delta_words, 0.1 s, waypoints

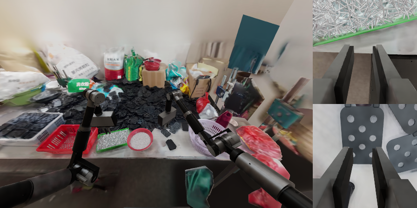R 79 636 531, -1 100 1, 76 0 66, 14. L -316 538 403, 1 100 0, 100 0 3, 14. Base. Camera 716, 0 61 80, 100 0 0

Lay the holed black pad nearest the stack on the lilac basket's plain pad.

R right 2 down 56 near 3 tipnear 1 close 2 L left 1 tipaway 0 open 1 B500500500
